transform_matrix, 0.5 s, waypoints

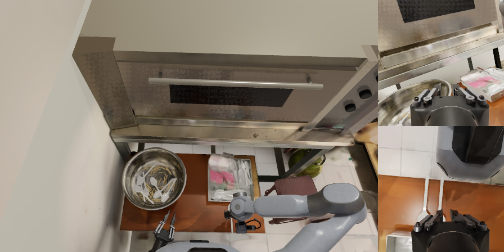R 256 -187 46, 3 1 -100, -10 99 0, 17. L 247 103 190, 94 -32 -11, -33 -91 -24, 24. Camera 59 50 1316, 50 -1 -87, 1 -100 2
right matrix: -0.994 -0.103 0.029 0.256 -0.102 0.995 0.007 -0.187 -0.029 0.004 -1.000 0.046; gripper: 0.017
left matrix: 0.019 -0.335 0.942 0.247 -0.265 -0.910 -0.318 0.103 0.964 -0.244 -0.106 0.190; gripper: 0.024

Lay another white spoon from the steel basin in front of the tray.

right matrix: -0.772 -0.635 0.013 0.307 -0.634 0.772 0.047 -0.078 -0.040 0.028 -0.999 0.131; gripper: 0.018
left matrix: 0.019 -0.335 0.942 0.247 -0.264 -0.911 -0.318 0.102 0.964 -0.242 -0.105 0.190; gripper: 0.025
